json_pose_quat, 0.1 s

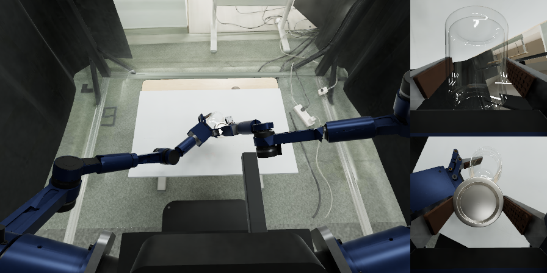R 487 -64 140, 43 31 -85, 34 -93 -17, 71. L 579 -48 74, 73 -58 -36, 68 68 29, 74. Camera 14 19 1007, 45 -1 -89, -2 -100 0
{"right": {"position": [0.487, -0.064, 0.140], "rotation": [0.125, -0.950, -0.146, -0.246], "gripper": 0.071}, "left": {"position": [0.579, -0.048, 0.074], "rotation": [0.557, 0.390, 0.726, -0.100], "gripper": 0.074}}

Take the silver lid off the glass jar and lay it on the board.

{"right": {"position": [0.449, -0.061, 0.125], "rotation": [0.093, -0.944, -0.252, -0.189], "gripper": 0.059}, "left": {"position": [0.586, -0.046, 0.070], "rotation": [0.541, 0.366, 0.743, -0.141], "gripper": 0.058}}
